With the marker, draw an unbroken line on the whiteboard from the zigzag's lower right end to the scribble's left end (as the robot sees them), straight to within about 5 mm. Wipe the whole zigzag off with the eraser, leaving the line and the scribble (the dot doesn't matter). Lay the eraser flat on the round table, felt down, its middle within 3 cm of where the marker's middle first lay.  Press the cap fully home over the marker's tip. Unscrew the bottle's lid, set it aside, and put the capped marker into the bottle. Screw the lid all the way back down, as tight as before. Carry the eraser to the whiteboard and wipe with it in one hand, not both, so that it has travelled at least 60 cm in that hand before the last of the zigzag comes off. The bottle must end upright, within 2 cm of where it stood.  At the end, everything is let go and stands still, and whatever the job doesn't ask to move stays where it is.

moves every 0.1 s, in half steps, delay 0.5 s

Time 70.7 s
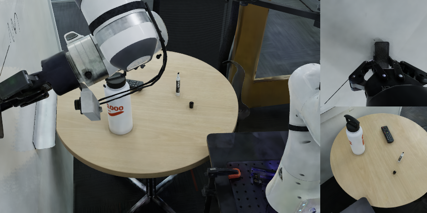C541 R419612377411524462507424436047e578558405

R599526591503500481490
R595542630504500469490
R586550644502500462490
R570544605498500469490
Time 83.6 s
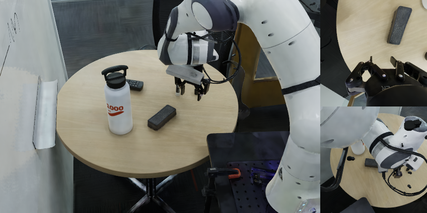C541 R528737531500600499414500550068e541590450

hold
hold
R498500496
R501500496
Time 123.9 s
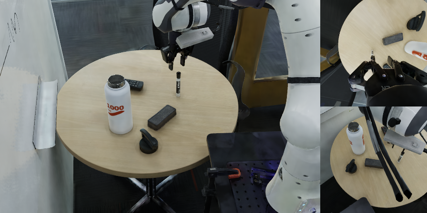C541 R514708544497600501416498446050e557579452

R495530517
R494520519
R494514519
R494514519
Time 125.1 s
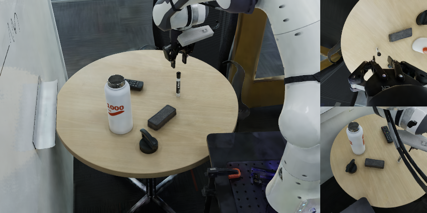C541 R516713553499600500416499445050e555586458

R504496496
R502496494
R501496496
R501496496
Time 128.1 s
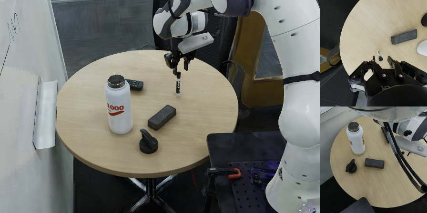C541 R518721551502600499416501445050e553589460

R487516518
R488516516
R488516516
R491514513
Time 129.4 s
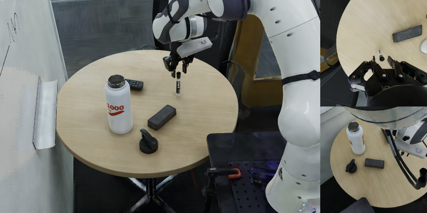C541 R517726554501600500416501446050e552593462

R502498494
R502498494
R502498494
R502498494
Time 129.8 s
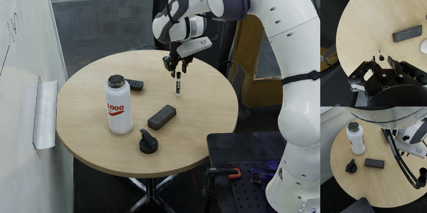C541 R516726554500600500416500445050e552593462

R502498494
R502498494
R502498494
R501498496
R501496496
R501496496
R500496497
R500496497500500500460
R501496499500500500460
R501496499500500500460
R501498499500500500462
R500500500500500500470
R500500500500500500480
R500500500500500500483
R500500500500500500483
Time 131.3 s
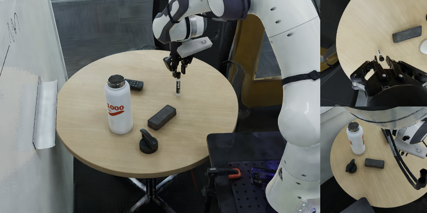C541 R517725553500600500416500445029e552593462

R500500500500500500483
hold
hold
hold
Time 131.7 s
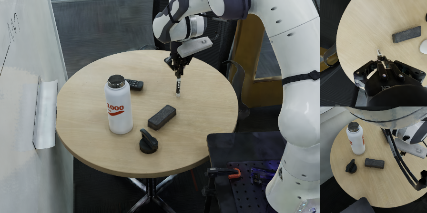C541 R517725553500600500416500445017e553592462

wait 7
R500480500
R500460500
R500424500
R501394501
R494362492
R486342482
R462340458
R441348440
R425360425502504494490
R419370420504504493490
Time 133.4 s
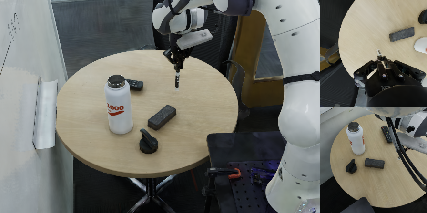C541 R515715553499600499416498445017e554588459

R415378419504504493490
R413382420505506494490
R405394421505506494490
R395402420505506494490
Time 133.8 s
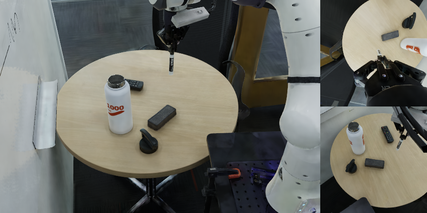C541 R508691548498600498418497443017e558578450

R383422418505506494490
R375438418505508494490
R379456425505508494490
R387466434507508495490
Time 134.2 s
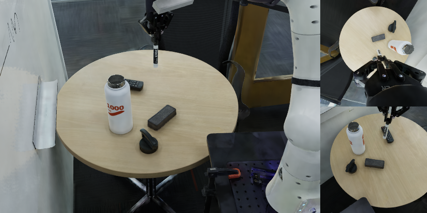C541 R493672533498600498418497443017e560571440

R410484460507508495490
R429498480508508494490
R456522507507508493490
R473540521505508494490
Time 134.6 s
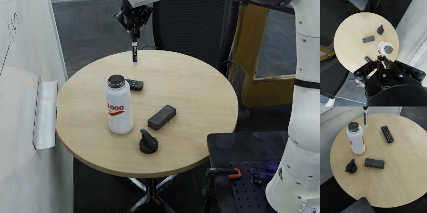C541 R473658514498600497418496442017e559568433

R482542529507508495490
R485536532507508495490
R484524534507508498490
R485514532508508500490
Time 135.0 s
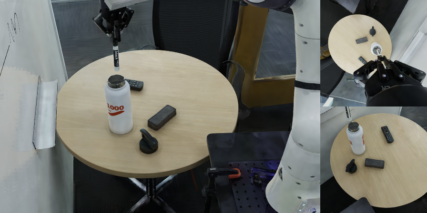C541 R462656504498600497418497442017e556569431

R484508534508508500490
R484508534508508500490
R485508532508506500490
R485508532508506500490
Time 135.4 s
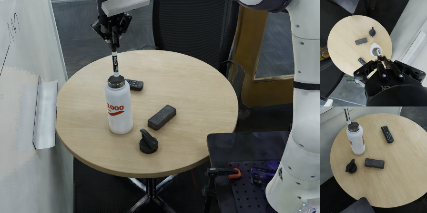C541 R462660503500600496418498442017e554570432

R485508529508506500490
R487506521506504500490
R491504513
R496500504
hold
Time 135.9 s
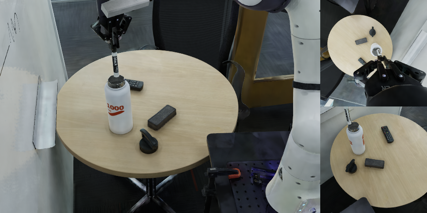C541 R461661504500600497418498443017e554570432

R500496497
R501498496
R502498494
R504500496
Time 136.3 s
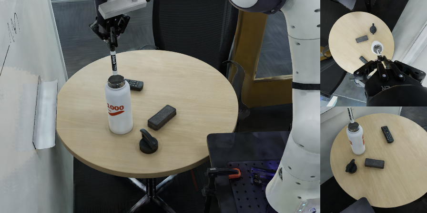C541 R460662508500600500416500445017e552572433

R504500496
R505500497
R505500497
R504500496
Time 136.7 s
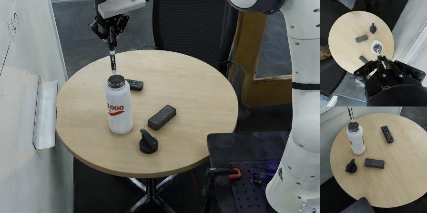C541 R459662508500600500416500445017e552572434

R504498496
R504500496
R504500496
R505498497
R505498497
R505498497
R505510497
R504522496
R503532497
R500540500
R495546503
R493550505
R491556508
R489562509
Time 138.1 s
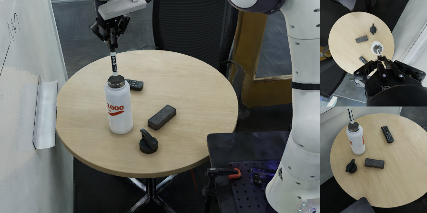C541 R460663507501600499416501445017e552572434

R488578511
R488592511
R488594511
R486588509
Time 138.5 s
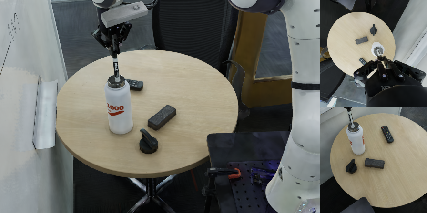C541 R461669506501600499416501445017e551572434

R486572509
R485556511
R485540511
R485530511
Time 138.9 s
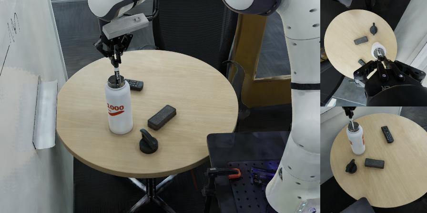C541 R462679506502600500417501445017e550574435

R486526509
R486526509
R486526509
R486528509
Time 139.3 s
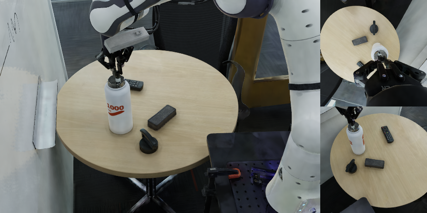C541 R462689506502600500417502445017e547576437

R486528509
R485530508
R485530508
R485530508
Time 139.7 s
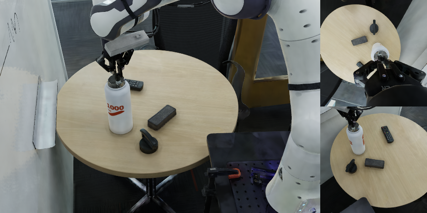C541 R462691506502600500417502445017e546577437

R486528509
R488530508
R489524509
R489520509
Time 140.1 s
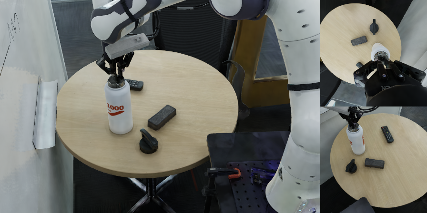C541 R462694506502600500417502445017e545578438

R489516509
R488514508
R488512508
R491512508
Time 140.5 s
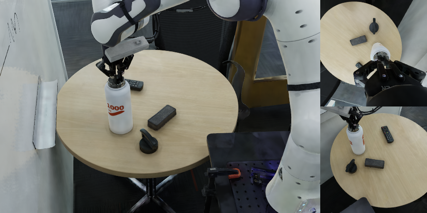C541 R461696506502600500417502445017e544579438

R492508506
R493502505
R493498505
R495496503
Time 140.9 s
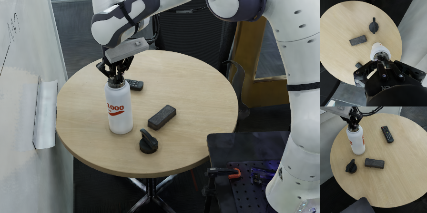C541 R461698506502600500416502445017e544579438

R496496502
hold
hold
hold
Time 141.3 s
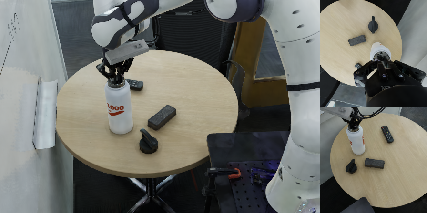C541 R461699507500600500416500446017e543580439

hold
R501500499499500499514
hold
hold
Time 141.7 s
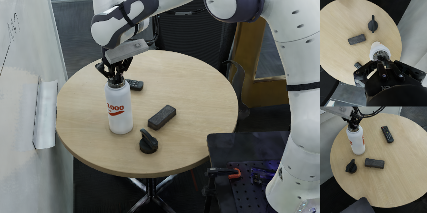C541 R460699507500600500417500445017e543580439

R503500500499500499496
R503500500499500499495
R503500500499500499495
R503500500
hold
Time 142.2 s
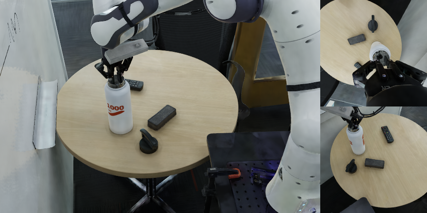C541 R460699507500600500417500445025e543580439

hold
hold
hold
hold
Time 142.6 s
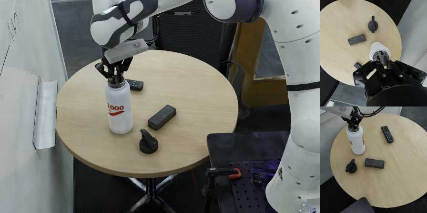C541 R460699507500600499417500445021e543580439

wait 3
R499486499
R499474499
R500462500
R503452497
R507446495
R508444494
R519446485
R530450476
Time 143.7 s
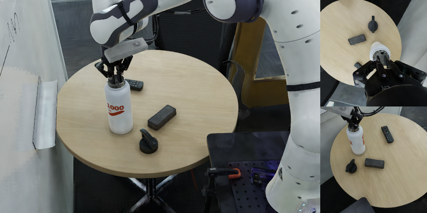C541 R460698507500600499417500445021e543580439

R554456452
R577460429
R602482403
R615502388
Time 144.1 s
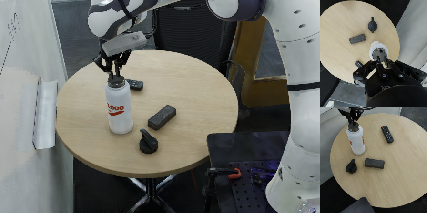C541 R459691508500600499417499445021e545578438

R617548387507500501500
R614588390507500501500
R605618400507502501500
R594632410507502501500
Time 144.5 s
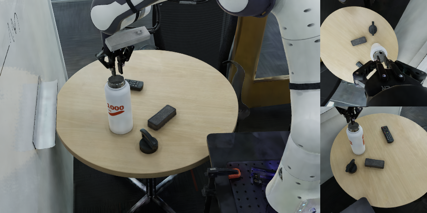C541 R463687504500600497417499445021e549574436

R568626435507504501500
R543620455507504501500
R520600475506504502500
R506588487506502502500
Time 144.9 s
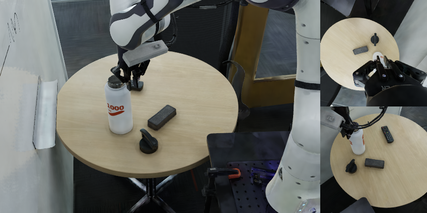C541 R477695490501600497418499443021e557568430

R500568492504504504500
R498554493504504504500
R497538495503504503500
R496524496
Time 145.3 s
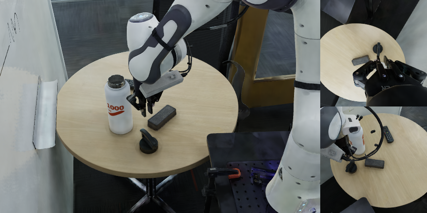C541 R487714481502600498418500443021e555569431

R494512498502504504500
R491504498502504504500
R493500499503504505500
R493498499503504505500
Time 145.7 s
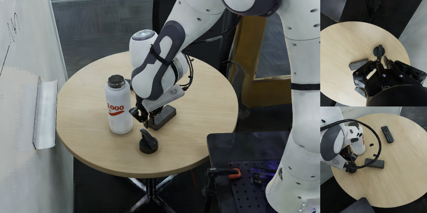C541 R488726480502600499418501443021e549574434

R494500498502504504500
R496500496
R498500496
hold
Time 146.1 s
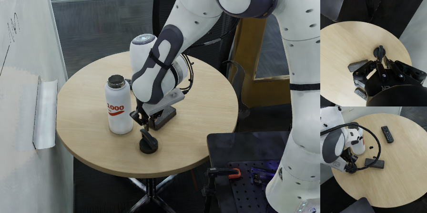C541 R488728480502600499418501443021e547575434

R503500497
R504500496
R505500497
R504498498
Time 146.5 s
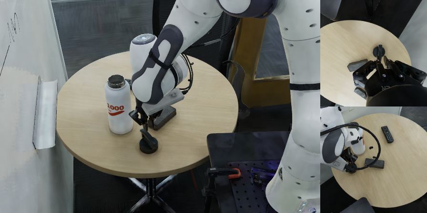C541 R487728480501600499418500443021e547575435

hold
hold
hold
hold
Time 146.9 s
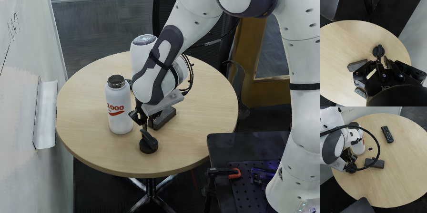C541 R487728480500600499417500445021e547575435

hold
hold
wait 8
R501520501501500499529
R499538504501500499529
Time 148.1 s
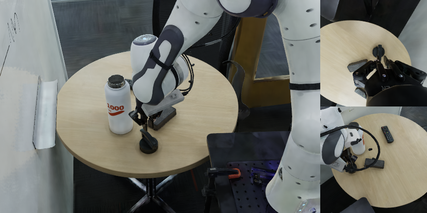C541 R487728480500600499417500445021e547575435

R498558506500500500526
R495576506500500500518
R492576506500500500509
R489570506
R484556509
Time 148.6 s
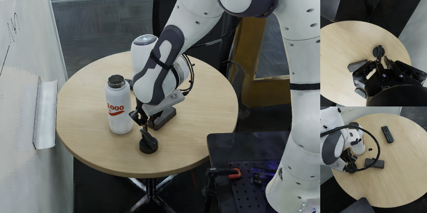C541 R488728480500600499417500444028e547575435

R481546512
R481534512
R481526512
R482522511
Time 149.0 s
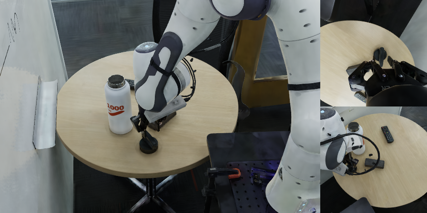C541 R490736479501600499417501444050e544579437

R482520511
R484520509
R484520509
R486518509
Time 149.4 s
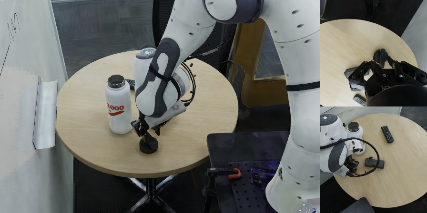C541 R489739479501600499417501444050e542581439

R491516508
R495510503
hold
hold
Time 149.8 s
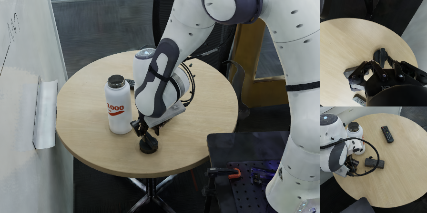C541 R489739479501600500417501444050e542582439

R501494499
R501494499
R501494499
R503494497
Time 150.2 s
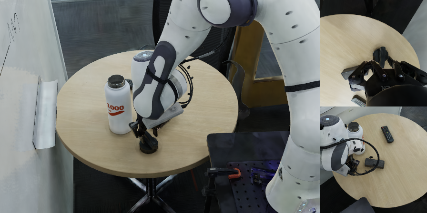C541 R487742481501600500417501445050e540584440

R503494497
R503494497
R503494497
R503494497
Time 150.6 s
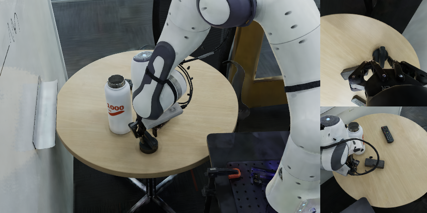C541 R487742481501600499417500445050e540584440

R503494497
R504496498
R505496497
R505498497
R505498497
R504500498
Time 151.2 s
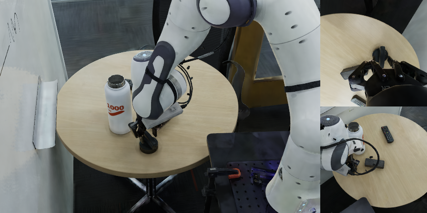C541 R487742481500600500417500444050e540584440

hold
hold
hold
hold
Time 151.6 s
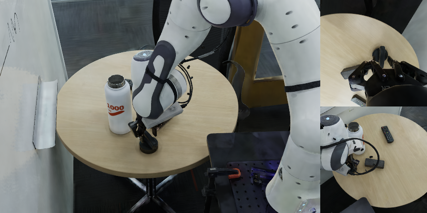C541 R487741481500600500417500444050e540584440

R500500500500500500460
R500500500500500500460
R500500500500500500460
R500500500500500500462
R500500500500500500470
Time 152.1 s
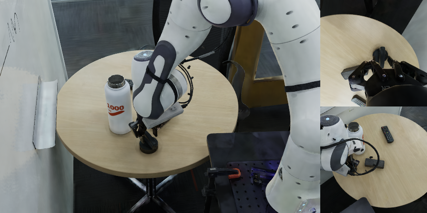C541 R487741480500600499417500444050e540584440

R500500500500500500479
R500500500500500500482
R500500500500500500482
R500500500500500500482
